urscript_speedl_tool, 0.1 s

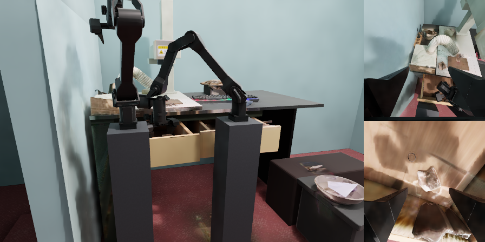R -100 362 968, 1 100 -1, 78 0 63, 85. L -290 -75 996, -27 73 63, 92 0 39, 85. Camera 237, 0 27 96, 100 0 0

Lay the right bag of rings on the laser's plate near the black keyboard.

speedl(in_tool([0.022, 0.014, 0.059, 0.00, 0.01, -0.27]), a=5) # right
rq_move(0) # right
speedl(in_tool([0.000, 0.000, 0.000, 0.00, 0.00, 0.00]), a=5) # left
rq_move(1) # left
